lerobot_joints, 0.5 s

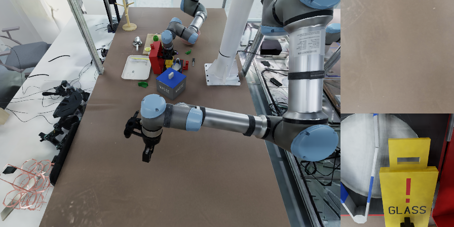R joints 28 -41 85 -121 100 -22, 424 -160 61, -5 -48 -87, 100 -10 0, 9. L joints -92 -84 -104 -90 -133 7, 475 804 275, 11 5 -99, -21 -97 -7, 87. Camera 377 1125 1005, 2 -58 -81, -100 -3 0
{"right_j1.pos": 27.8, "right_j2.pos": -40.7, "right_j3.pos": 84.6, "right_j4.pos": -121.3, "right_j5.pos": 99.6, "right_j6.pos": -22.1, "right_grip.pos": 10, "left_j1.pos": -91.6, "left_j2.pos": -84.5, "left_j3.pos": -104.3, "left_j4.pos": -89.7, "left_j5.pos": -133.2, "left_j6.pos": 7.3, "left_grip.pos": 99}

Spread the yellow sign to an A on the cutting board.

{"right_j1.pos": 26.2, "right_j2.pos": -41.9, "right_j3.pos": 88.9, "right_j4.pos": -124.2, "right_j5.pos": 99.3, "right_j6.pos": -20.6, "right_grip.pos": 0, "left_j1.pos": -91.6, "left_j2.pos": -84.5, "left_j3.pos": -104.3, "left_j4.pos": -89.7, "left_j5.pos": -133.2, "left_j6.pos": 7.3, "left_grip.pos": 99}
